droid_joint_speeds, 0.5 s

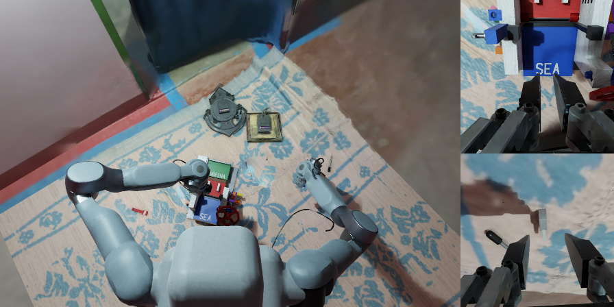R joints -31 47 -33 62 -71 6 -46, 528 -452 68, 38 -32 -87, 66 75 1, 36. L joints -17 -52 81 -108 -152 26 -66, 340 103 252, -3 1 -100, -23 -97 0, 13. Camera 48 -24 1555, 35 0 -94, 0 -100 0

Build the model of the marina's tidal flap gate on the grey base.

[0.02, 0.05, -0.03, -0.12, -0.04, 0.01, 0.07, 0.77, 0.00, 0.00, 0.00, 0.00, 0.00, 0.00, 0.00, 0.87]
